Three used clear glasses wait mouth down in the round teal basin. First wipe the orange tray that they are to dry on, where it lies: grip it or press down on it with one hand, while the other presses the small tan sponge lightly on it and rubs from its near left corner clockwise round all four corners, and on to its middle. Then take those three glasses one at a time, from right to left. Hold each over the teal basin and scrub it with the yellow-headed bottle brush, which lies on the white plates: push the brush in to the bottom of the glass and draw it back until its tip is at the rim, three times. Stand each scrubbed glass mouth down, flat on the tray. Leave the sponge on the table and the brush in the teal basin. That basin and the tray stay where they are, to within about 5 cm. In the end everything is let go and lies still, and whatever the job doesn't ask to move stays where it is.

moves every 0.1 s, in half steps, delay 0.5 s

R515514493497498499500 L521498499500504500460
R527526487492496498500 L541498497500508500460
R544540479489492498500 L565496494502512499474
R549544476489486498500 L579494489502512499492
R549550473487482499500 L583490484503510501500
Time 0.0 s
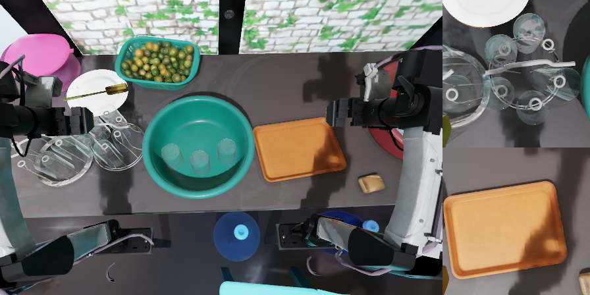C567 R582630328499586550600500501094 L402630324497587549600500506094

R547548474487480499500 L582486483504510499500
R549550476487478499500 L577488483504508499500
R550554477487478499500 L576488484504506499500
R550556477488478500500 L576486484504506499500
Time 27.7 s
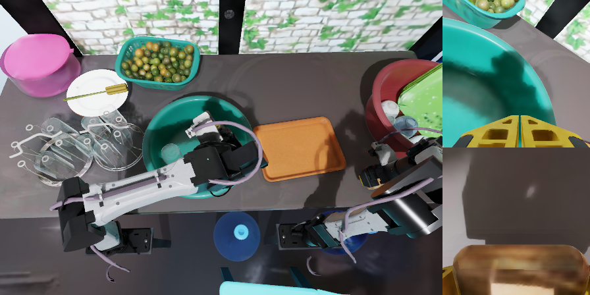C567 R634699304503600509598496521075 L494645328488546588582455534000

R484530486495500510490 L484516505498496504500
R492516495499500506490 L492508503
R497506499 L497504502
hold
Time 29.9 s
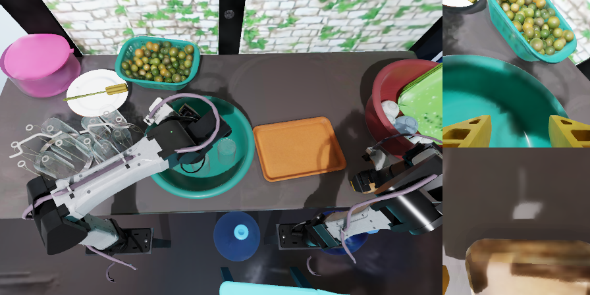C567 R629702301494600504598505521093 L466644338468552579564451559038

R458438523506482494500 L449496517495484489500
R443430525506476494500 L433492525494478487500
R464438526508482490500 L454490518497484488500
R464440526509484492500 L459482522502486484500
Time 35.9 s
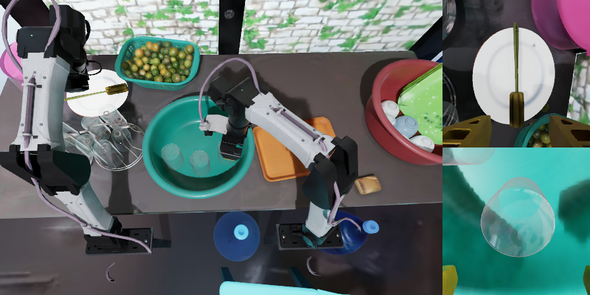C567 R508671326492600499520503598082 L390636362447578532477450583038

hold
hold
R496506501 L490514507
R493512500 L481528515497500499500
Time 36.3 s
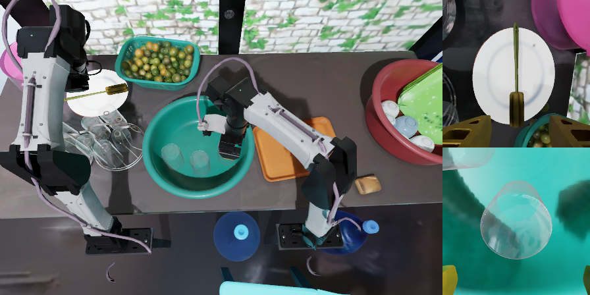C567 R508670326492600501519501598082 L390636362447578532477450583038

R491524497 L469554515492500498500
R491532494 L458574520489502498500
R495538489495502496500 L458586520486504497500
R503546486491502494500 L460590519483504496500
R507548486491502494500 L460594523483506496500
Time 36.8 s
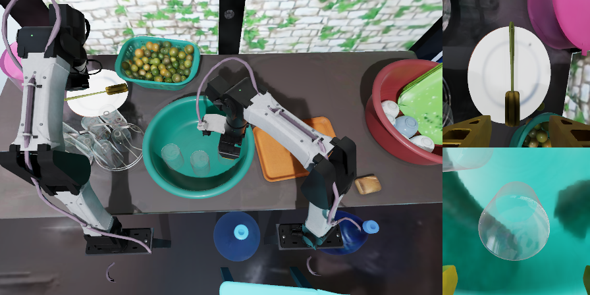C567 R507671327492600501519500598082 L390636364447577534477448582038

R510546486492502495500 L460596523483506496500
R511546483494502494500 L461600521481506496500
R511546483494502494500 L462600518482506495500
R512544482494504494500 L463598517485506495500
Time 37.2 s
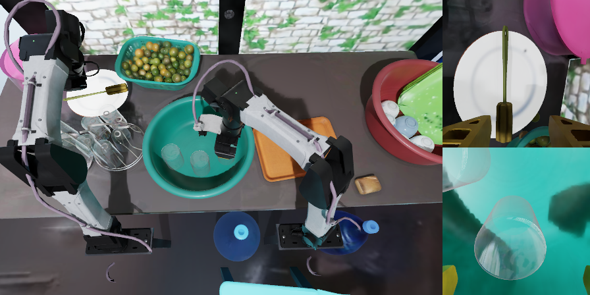C567 R504673328489599504518498598082 L383643368446576535475446580038

R512542482494504494500 L462600515485506495500
R512544482494504494500 L461602513483506496500
R511542481494502494500 L463600512482506495500
R514540481494502494500 L464604511482506495500
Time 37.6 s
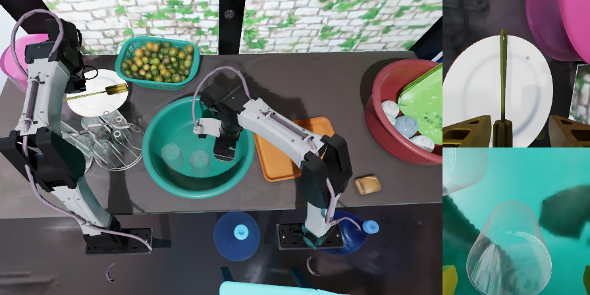C567 R503679328489599503518498598082 L375655374446577534475447581038

R512536482494502494500 L465602513485506495500
R514534484494502494500 L470598512487506494500
R514528484492502495500 L481580500487506494500
R515526486491502494500 L487574499487506494500
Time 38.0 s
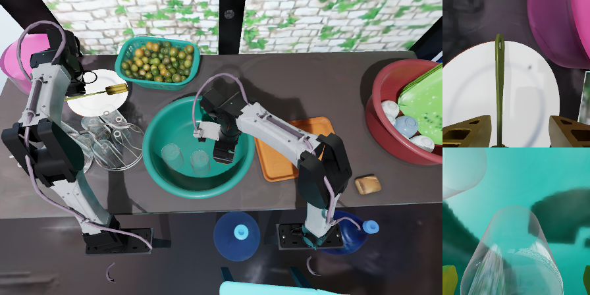C567 R502683328489599504518498598082 L369665378446578533475448582038

R514524489494502494500 L490566499490504495500
R515522490494502494500 L490568499490504495500
R515518490494502494500 L491566497488504496500
R517518489494502494500 L493560493488504496500
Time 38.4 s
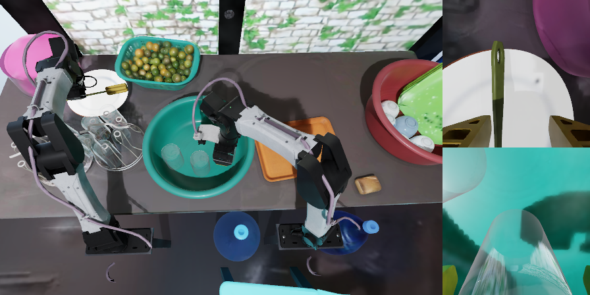C567 R502686327489599504518498598082 L363676382447579532475450583038

R515518490494502494500 L495556492491504497500
R515518490495502496500 L495554492491502497500
R515518490495502496500 L495556489488502496500
R515516493495502496500 L493556490488502496500
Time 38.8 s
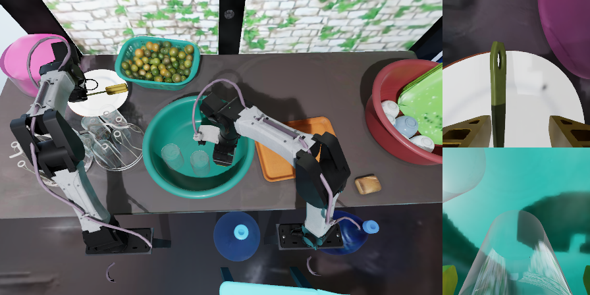C567 R502687327490599503518499598082 L361681384448579532476451583038

R508508497 L495550492490502495500
R503504498 L495540492491502497500
R504504499 L497534492492504495500
R504504499 L497530492493504497500
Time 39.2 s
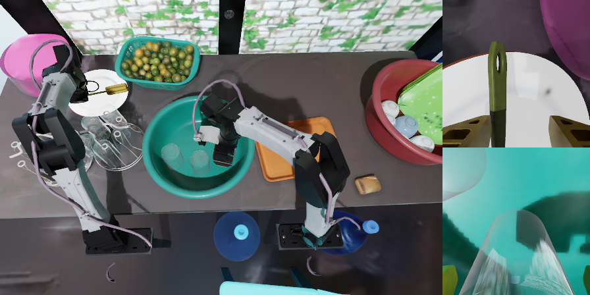C567 R503688327491600502518499598082 L360685385447579532476450584038

R504504499 L497528492493504497500
R504502499 L500530488491502497500
R504502499 L498532487491502497500
L500530488491502497500
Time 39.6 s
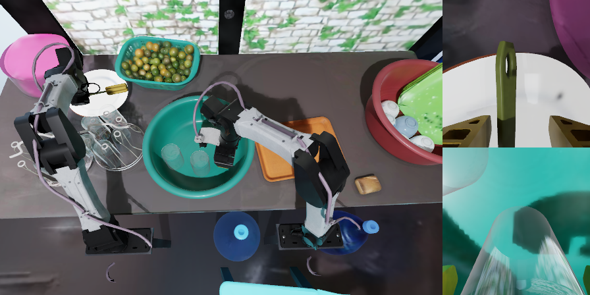C567 R503689326491600501518500598082 L359688384448580530476452584038

L501524490493502497500
L503514493
L503510493
L503510493
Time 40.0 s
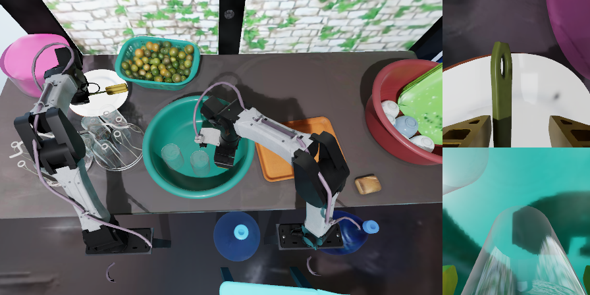C567 R504690326492600501518500598082 L359688385448580531476452584038

L503510493
L503510493
L503510493
L503510493
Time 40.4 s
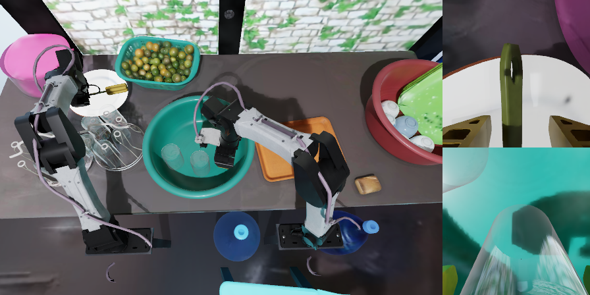C567 R504690326492600501518501598082 L359690384449581530477454585038

L503510493
L503510493
L503510493
L503510493
R500498500500500500460 L503504493496500498463
R500498500500500500460 L503496493496500498463
R499498498500500500460 L500488500500500500487
R499498498500500500460 L498486504501500502491
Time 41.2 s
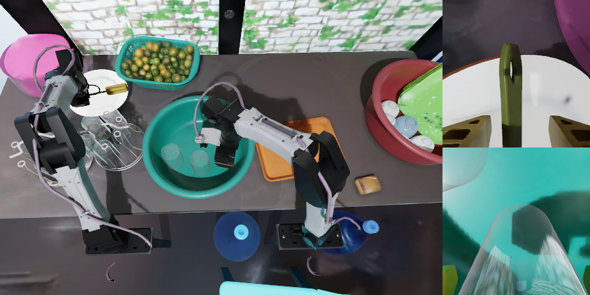C567 R504690326492600501518501598082 L359690384449580530477454585038

R497478499500500500460 L498464504502498499491
R500458500500500500460 L499442503503498498491
R495414503504502507490 L507400510511498495491
R481374515511504517490 L513360520520498494491
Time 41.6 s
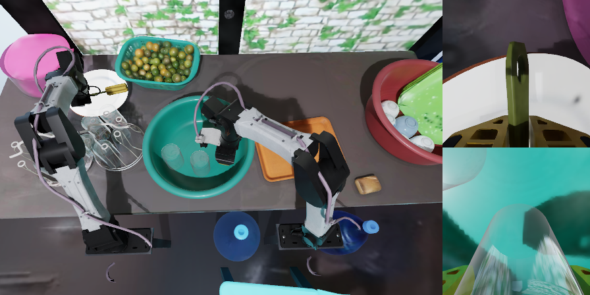C567 R504690326492600501518500598059 L359691383450582528476455586010

R474362519521510532490 L537338521531496489491
R475362514527514545490 L559330521541494486491
R480394506522512538490 L550362515537496488491
R483418499518510536490 L561362517539500491491
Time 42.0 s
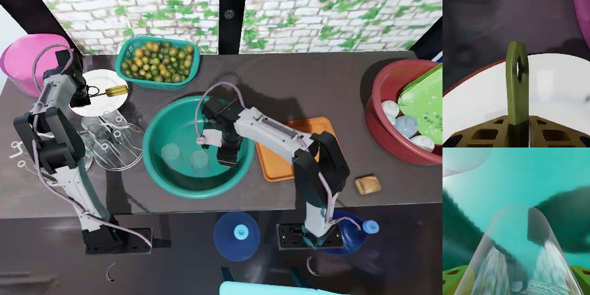C567 R506688324496600497519503598059 L360690380452585524475461589010

R487444492511510531490 L571366511535504492491
R491448489511510531490 L582370502531506489491
R490448492510508527490 L565394498525504491491
R489440490512508530490 L568410491521510491491
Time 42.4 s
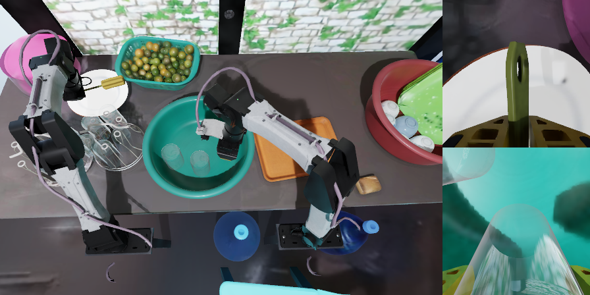C567 R505673326487599505523498597059 L364678379458587525470461587010

R487440492515510533490 L577422483513516491491
R489436490514510536490 L595422477511522491491
R492442491510508530490 L577424486516518495491
R491442489510508530490 L576428481514522496491
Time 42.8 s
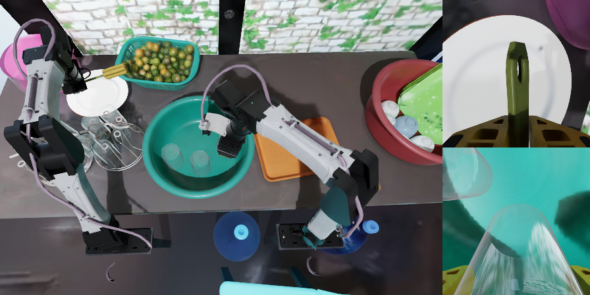C567 R504668325476596512529495596059 L372666380463586534470454583010

R488442489513508532490 L579436475509526496491
R489438486516510535490 L590438473507530496491
R489430483517510537490 L600438471504534495492
R487430480515510538490 L599438469506536494492
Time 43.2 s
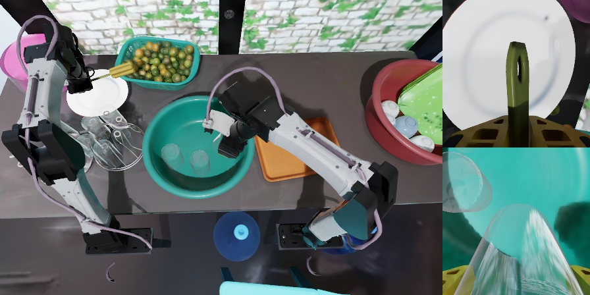C567 R504663325466592520535493594059 L382663378471588537473455585010

R487434480514510536490 L595442470506534494492
R488436477514510536490 L595444467506536494492
R485436474515508538490 L597444466506536494491
R485436474514508536490 L594446465506534494491
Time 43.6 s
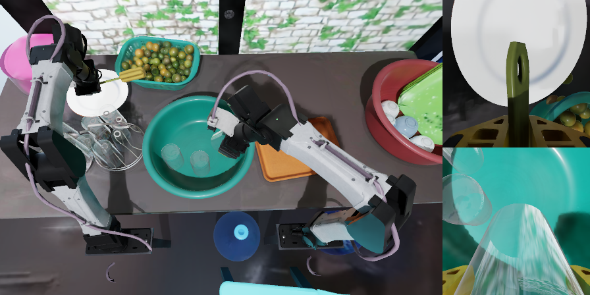C567 R503659324456586528541491591059 L393661374478590537482458589010

R488436474516510535490 L594450465506534494492
R488436474516510535490 L596454464505536492492
R491438475516512532490 L590458466503534493492
R495436477517514534490 L591468467503536491492
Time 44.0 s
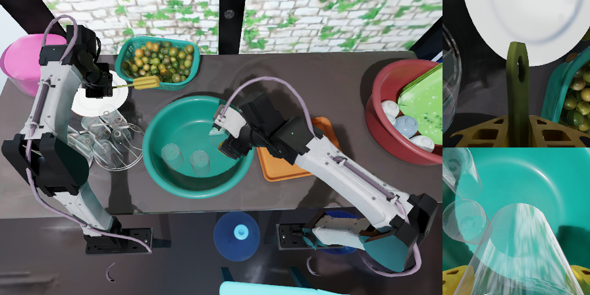C567 R503653323446575538549492587059 L407659369488592536496463593010

R496436479517514534490 L589474468503534491492
R499438479516514532490 L584478467505532492492
R498448487512510526490 L561468477507524493492
R500452488511510521490 L550468482510520493492
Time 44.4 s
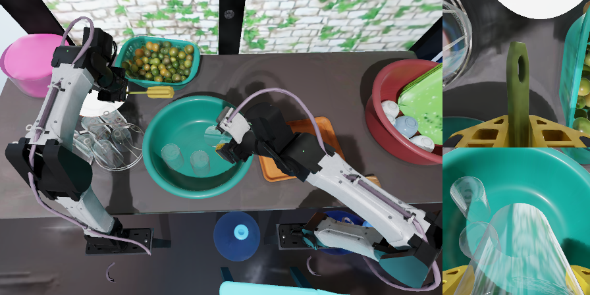C567 R501648320437563545554494584059 L421659364496594533511468594010

R499454491511508521490 L545468485510518493492
R498452489511506521490 L548470486510518493492
R500450488513506520490 L546468487510516493492
R500452488512506518490 L539468491512514492492
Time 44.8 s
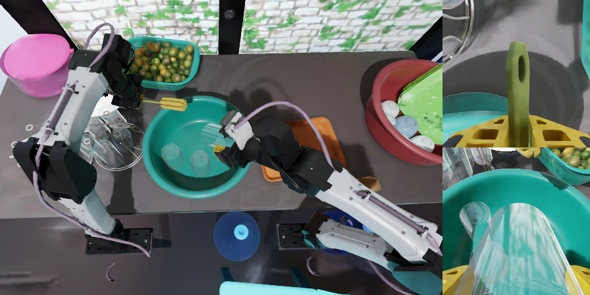C567 R500643317432551553559496580059 L433662359504596527526473593010

R500456488511504517490 L535466492512512492492
R500456493511504517490 L532464491513512494492
R500456493511504517490 L532462491511512495492
R499456491511504517490 L532462491511512495492
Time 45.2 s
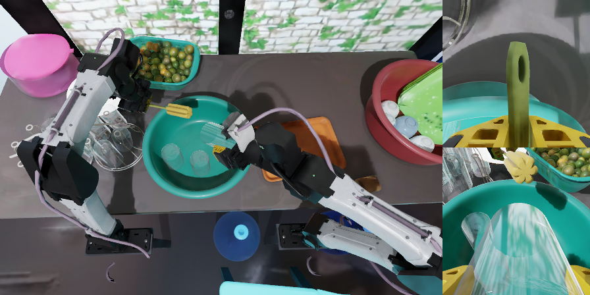C567 R499641316431546556563498578059 L438664357508597524532475591010

R499456491510504515490 L530462495513510494492
R500458493509502513490 L526462495513508494492
R500460493509502513490 L521460496513506494492
R500460493509500513490 L518456498513504494492
